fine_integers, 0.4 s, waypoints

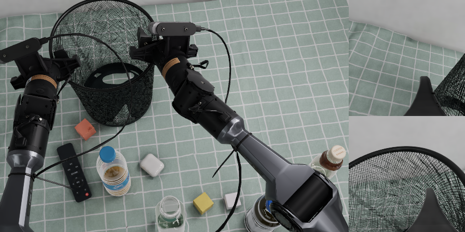R 556 27 269, 90 25 -37, 12 -94 -33, 50. L 538 248 254, 85 1 -53, 14 -97 20, 50. Camera 16 52 1055, 40 -5 -91, -13 -99 0
55551,2663,26948,-23410,1068,-15202,4959,53765,24825,25400,26352,3425,14629,4981

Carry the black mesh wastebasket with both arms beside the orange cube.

53452,1669,28780,-23381,1114,-15251,4998,51469,24438,28378,26183,3273,14686,5026
